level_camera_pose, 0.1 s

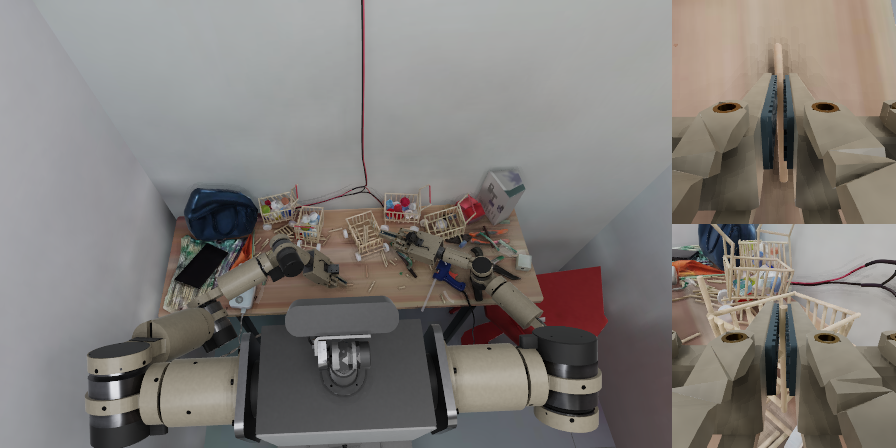R 137 1133 657, -84 24 49, 49 -7 87, 3. L 0 1243 537, 55 84 -2, -4 1 -100, 3. Camera 1267, -1 85 52, 100 2 0
R534783414416524549549493587003 L500811384555584498496501400003

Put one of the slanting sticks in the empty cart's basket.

R534783414416524549549493587002 L499811384566575497496500400000
